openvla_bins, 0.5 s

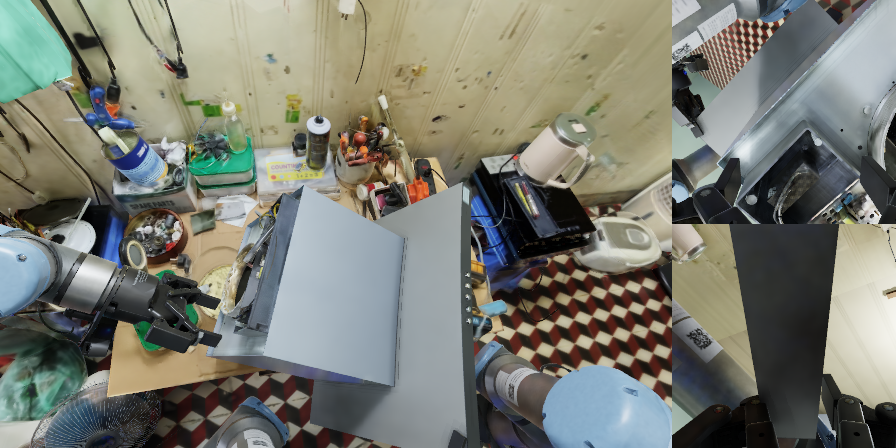R 201 337 527, 40 -90 19, -77 -44 -47, 39. L -194 164 571, 77 42 48, -31 -41 86, 87. Camera 979, 9 -48 -87

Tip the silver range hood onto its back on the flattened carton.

127 129 128 128 128 128 0 129 139 133 128 129 125 254
